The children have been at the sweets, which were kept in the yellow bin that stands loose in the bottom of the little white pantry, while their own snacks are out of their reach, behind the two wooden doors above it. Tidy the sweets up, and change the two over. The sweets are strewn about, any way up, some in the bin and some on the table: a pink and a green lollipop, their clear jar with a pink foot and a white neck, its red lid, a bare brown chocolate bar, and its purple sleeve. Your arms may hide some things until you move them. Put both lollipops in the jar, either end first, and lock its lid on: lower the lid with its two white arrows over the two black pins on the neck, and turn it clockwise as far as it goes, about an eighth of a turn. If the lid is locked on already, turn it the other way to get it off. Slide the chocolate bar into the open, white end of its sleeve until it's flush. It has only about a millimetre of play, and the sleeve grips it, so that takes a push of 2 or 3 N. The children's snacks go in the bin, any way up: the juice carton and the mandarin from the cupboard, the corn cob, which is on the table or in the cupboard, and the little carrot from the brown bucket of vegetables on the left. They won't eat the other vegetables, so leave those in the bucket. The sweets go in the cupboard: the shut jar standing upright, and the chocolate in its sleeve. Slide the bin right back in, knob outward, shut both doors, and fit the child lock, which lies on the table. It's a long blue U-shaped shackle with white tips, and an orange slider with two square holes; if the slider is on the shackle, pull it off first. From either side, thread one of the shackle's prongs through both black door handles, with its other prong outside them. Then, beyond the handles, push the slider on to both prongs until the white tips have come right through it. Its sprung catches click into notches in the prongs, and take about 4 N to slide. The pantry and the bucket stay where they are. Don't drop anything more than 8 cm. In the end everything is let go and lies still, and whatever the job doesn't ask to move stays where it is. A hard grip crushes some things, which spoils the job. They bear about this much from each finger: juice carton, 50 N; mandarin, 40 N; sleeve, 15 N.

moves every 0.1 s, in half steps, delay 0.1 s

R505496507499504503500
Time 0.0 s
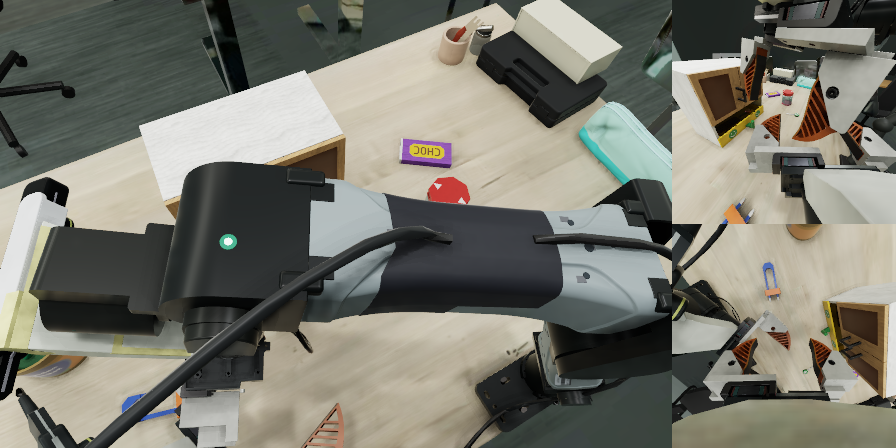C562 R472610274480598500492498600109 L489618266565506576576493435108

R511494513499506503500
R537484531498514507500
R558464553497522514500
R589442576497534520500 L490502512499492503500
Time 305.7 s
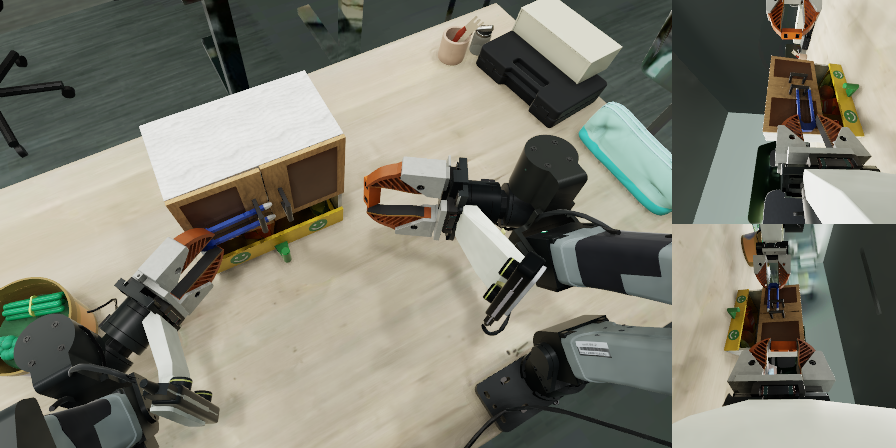C562 R513615323401507514494401509053 L459626309552504586505600492036

L515504495501508502490
L513502495501508502490
L511502494501506502490
L507502495
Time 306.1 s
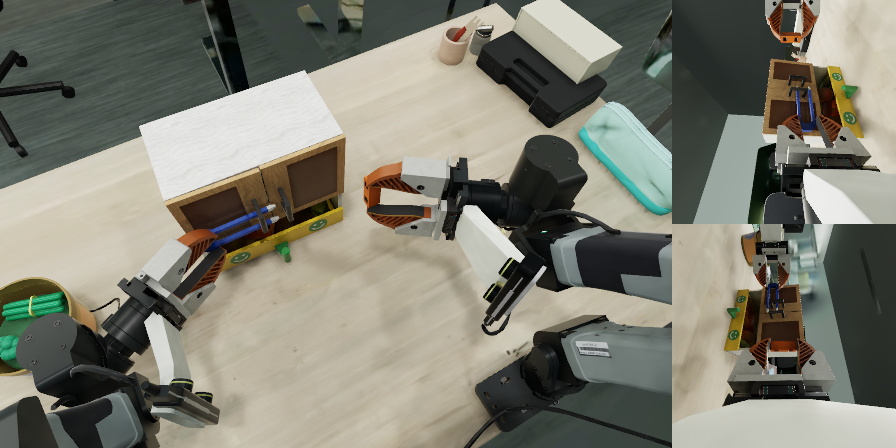C562 R513615323401507514494401509053 L460626308554504584504600493036

L504502499
hold
hold
hold
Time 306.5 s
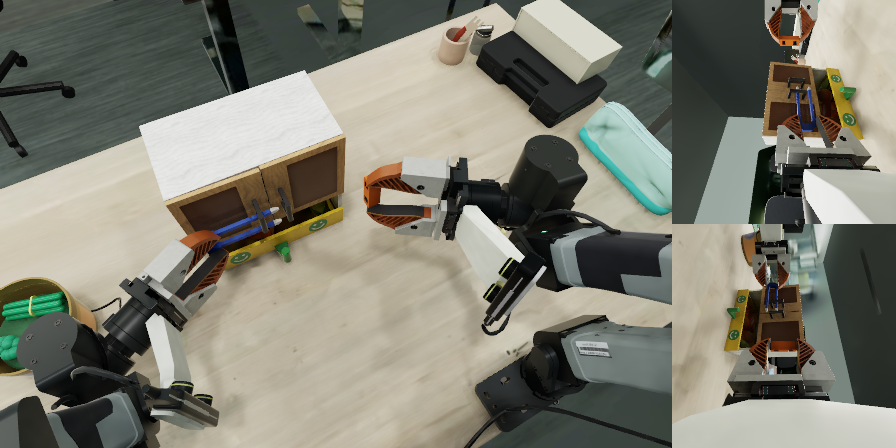C562 R513615323401507514494401509053 L461626308555504584503600492036

hold
L501500502
L503500503
L506500504
L506500506
L502500506
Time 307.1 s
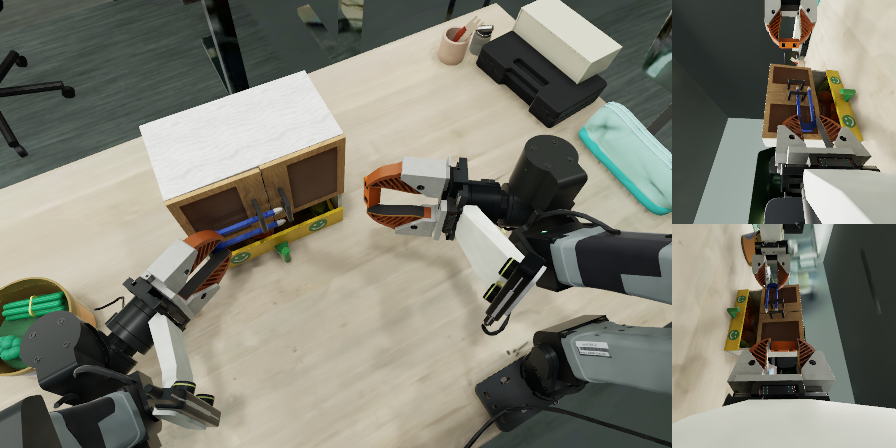C562 R513615323401507514494401509053 L462627308556505583503600492036

L498500505
L493500505
L493500505
L491500503
L492500503
L492500503
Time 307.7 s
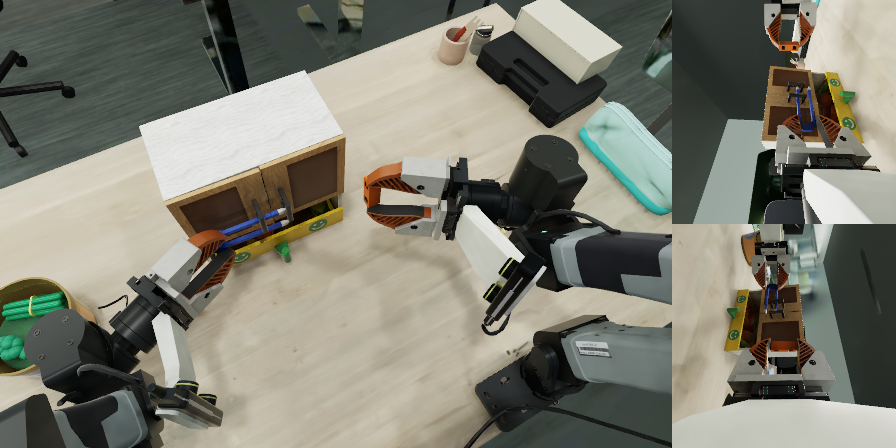C562 R513615323401507514494401509053 L463627308556505583503600492036

L494500502
hold
hold
hold
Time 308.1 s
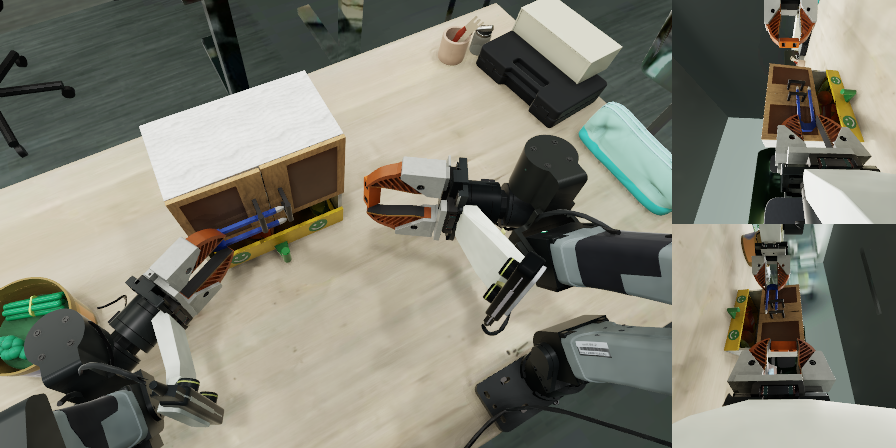C562 R513615323401507514494401509054 L462627309555505583503600492036

hold
hold
L503500501
L505500507500498500490
L516498513500496500490
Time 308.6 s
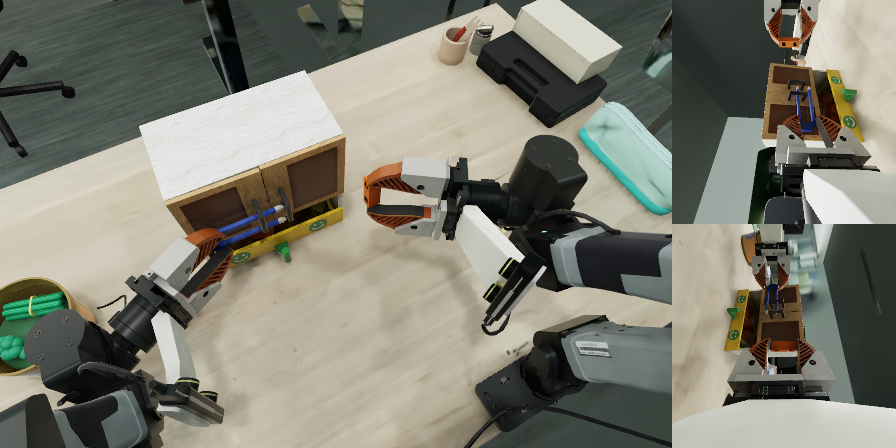C562 R513615323401507514494401509054 L463626309554504584504600492036

L528500518
L535500519
L534502517
L529504515
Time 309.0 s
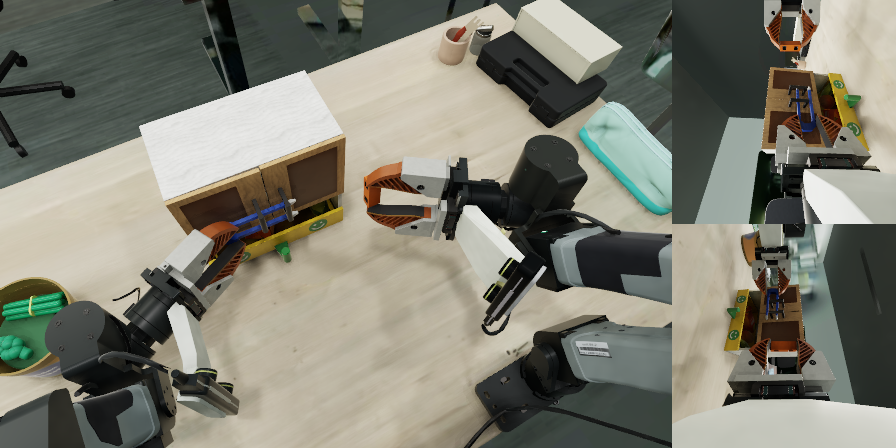C562 R513615323401507514494401509054 L468626312555504584503600493036

L523504511499498498490
L517506506
L514508503497500497490
L509508501
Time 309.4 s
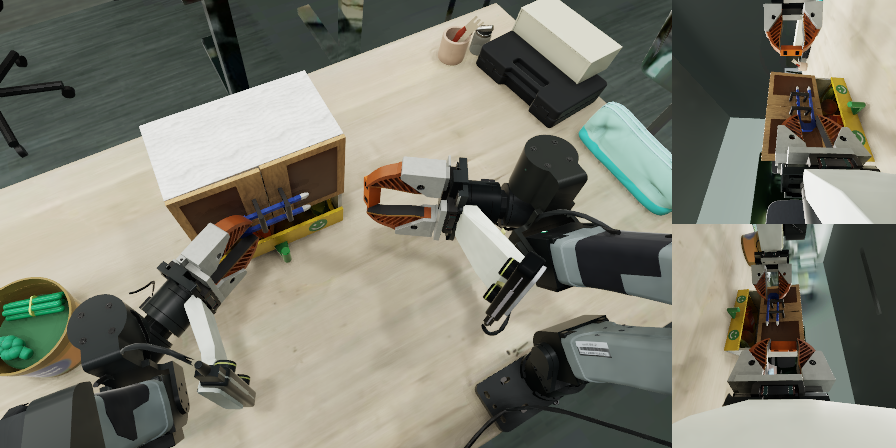C562 R513615323401507514494401509054 L471626313555504584504600493036

L506506498
L504506499
L504506499
L506506498
L506506498
L503506497
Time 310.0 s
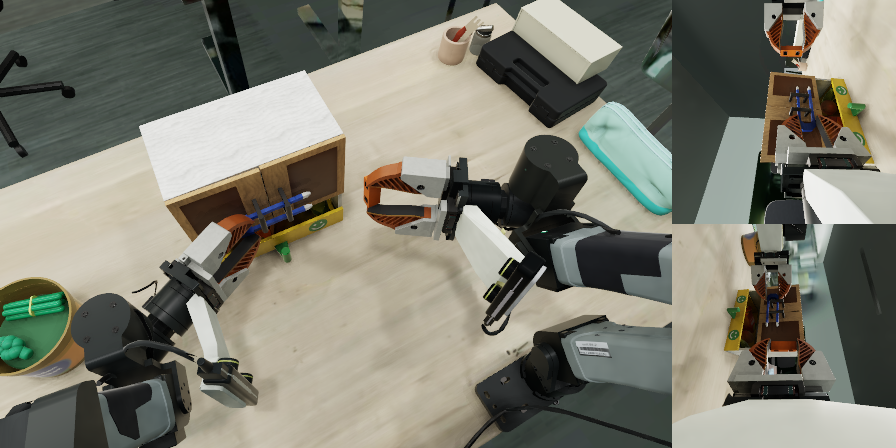C562 R513615323401507514494401509054 L472626313555504584504600493036

L501506497
L501506497
L501504497
hold
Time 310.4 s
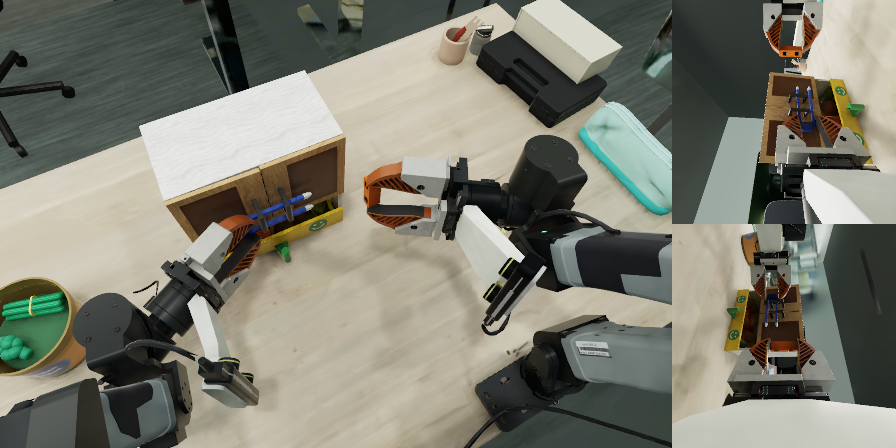C562 R513615323401507514494401509054 L472626313555504584504600492036

hold
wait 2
R497500503507502502490
R493500509511504502490
R485520512507504502490
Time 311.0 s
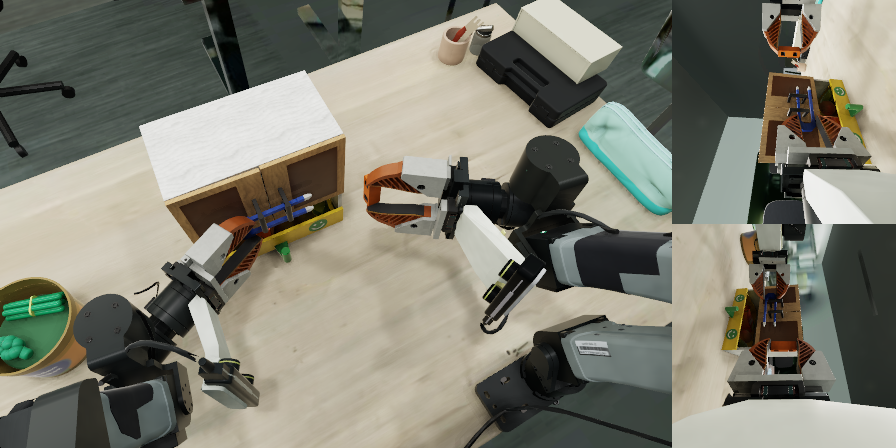C562 R512615324401504516496400503054 L472627313555504584504600492036

R480538516
R468554512493502498490
R462558512486502497490
R455542510486502497490
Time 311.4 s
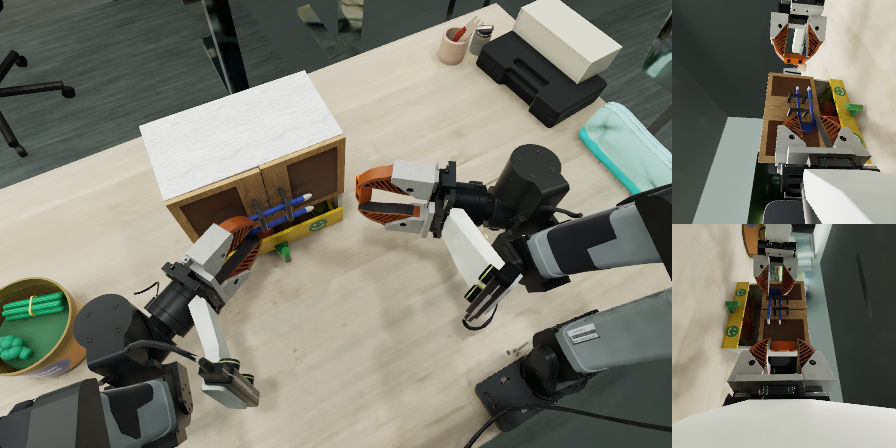C562 R508624326401506516495400505054 L472627313555504584504600492036

R450526510488502496490
R451500511
R452488515499502503490
R462490512
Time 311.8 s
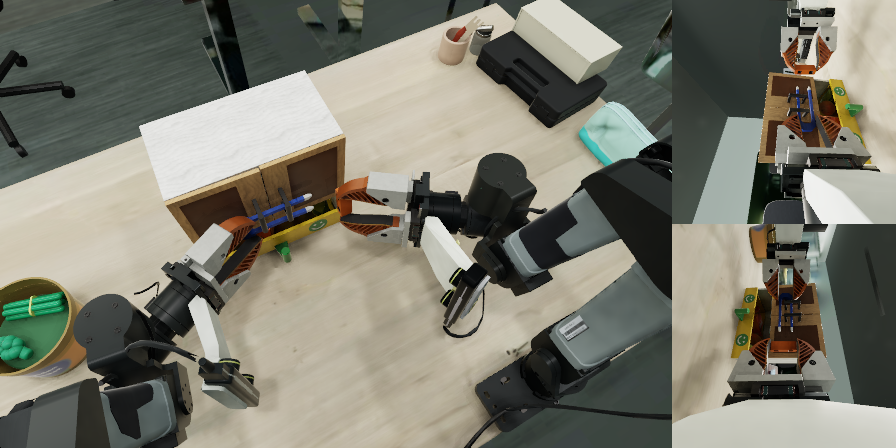C562 R502626325402508515493401508054 L472627313555504584504600492036

R469490509497498503490
R479486508
R484484508
R487486505
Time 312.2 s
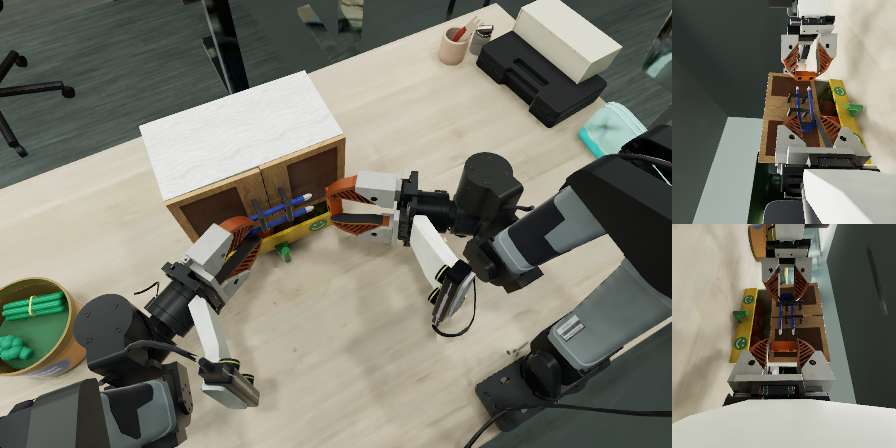C562 R500627326402509515493401509054 L472627313555504584504600492036

R487486505
R487486505
R487484505
R491488503
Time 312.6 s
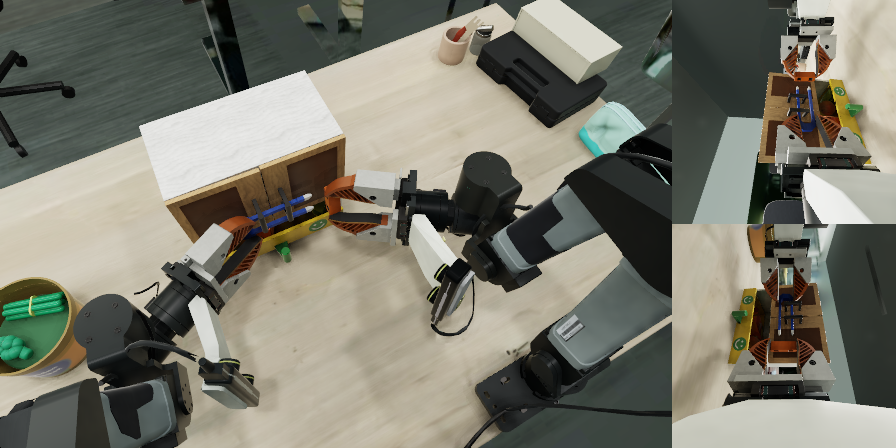C562 R499626326401508515494401509054 L472627313555504584504600492036

R494494502
hold
hold
hold
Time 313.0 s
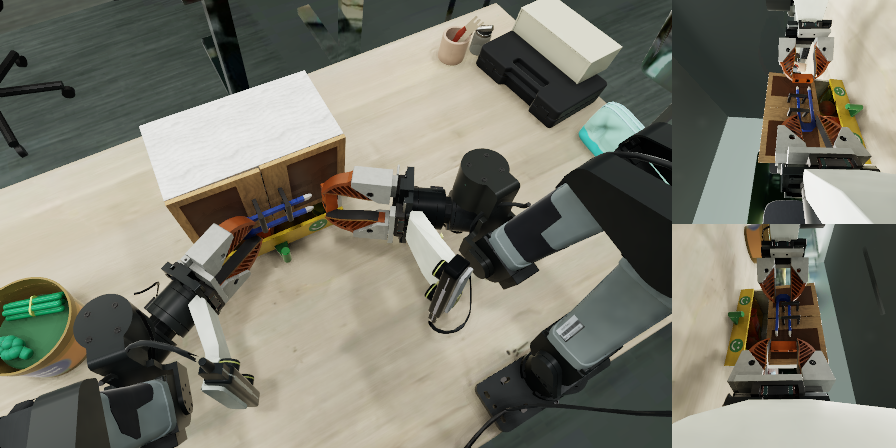C562 R498625327401507514494401509054 L472627313555504584504600492036

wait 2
R498500501502502499490
R492500501
R487500500
R487500500
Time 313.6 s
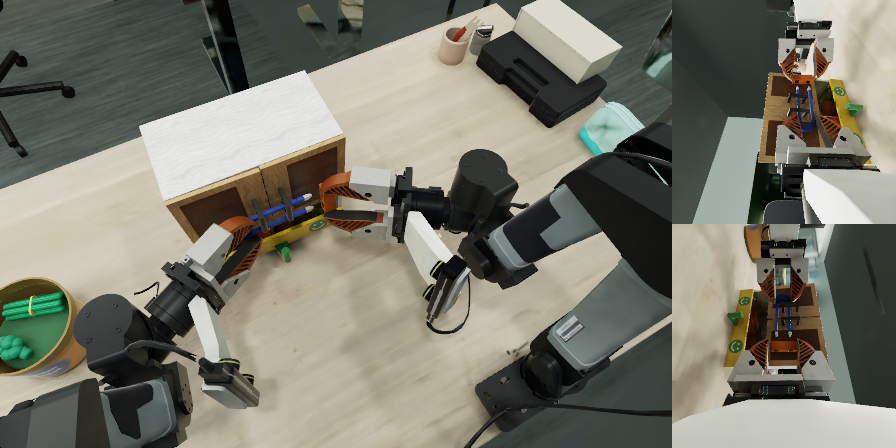C562 R497625326401507515494401509054 L472627313555504584504600492036

R487504500
R489502500
R493502498499500498490
hold
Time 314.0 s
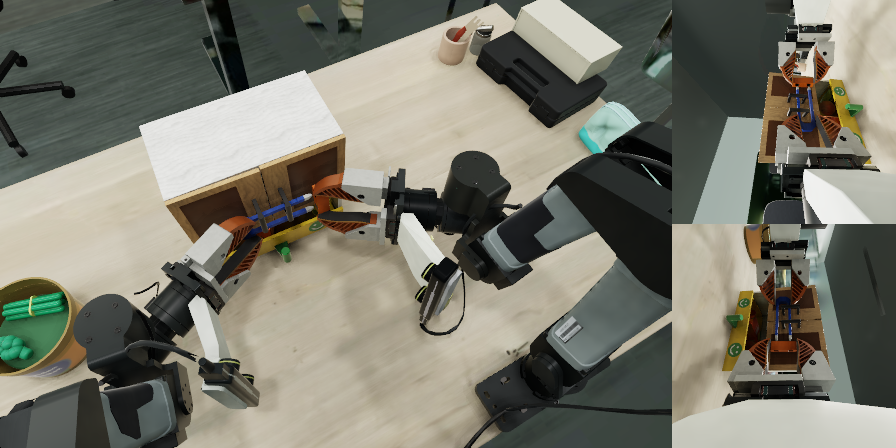C562 R495626326401507515494401509054 L472627313555504584504600492036

hold
hold
hold
hold
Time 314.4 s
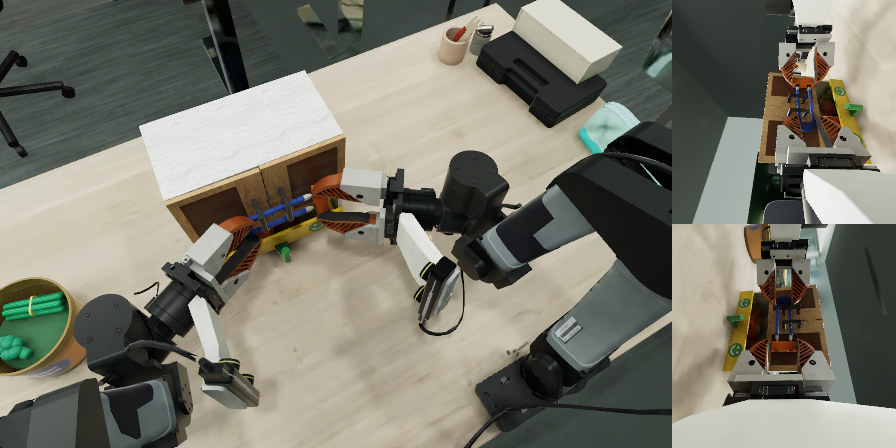C562 R495626326401508515493401510054 L472627313555504584504600492036

hold
R500496500
R500494500
R500494500
R500494500
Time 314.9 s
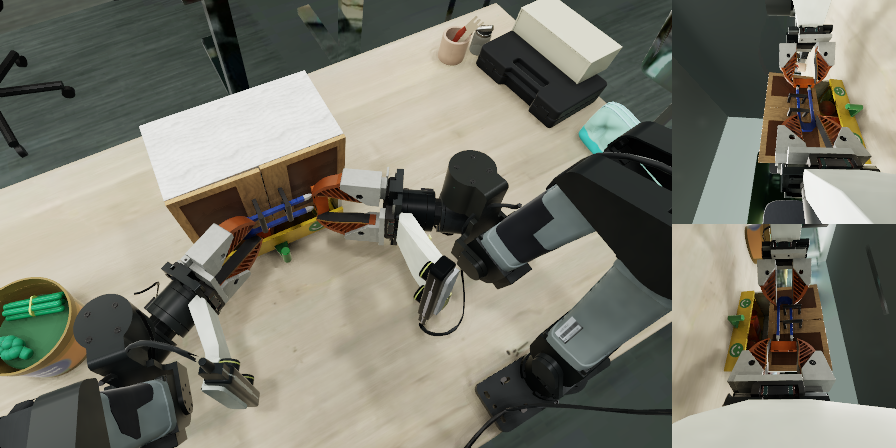C562 R495626326401508515493401510054 L472627313555504584504600492036

R498494501
R496496499
R495498498
R492500496
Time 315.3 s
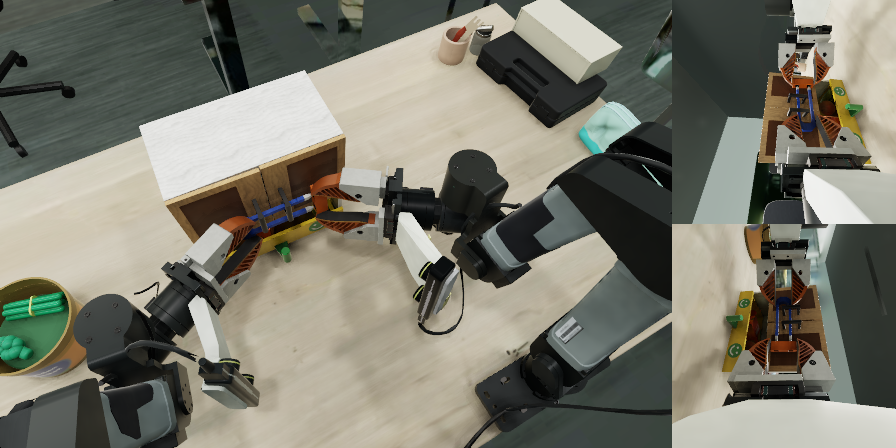C562 R494626326401508514493401509054 L472627313555504584504600492036

R490502497
R489502498
R489502498
R493504498
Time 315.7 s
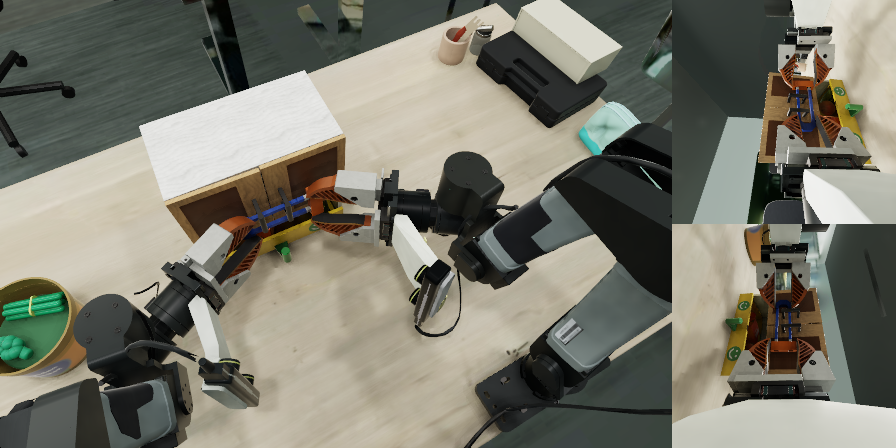C562 R492625325401508515493401509054 L472627313554504584504600492036

R493504498
R495504498
R497504499
R499504498
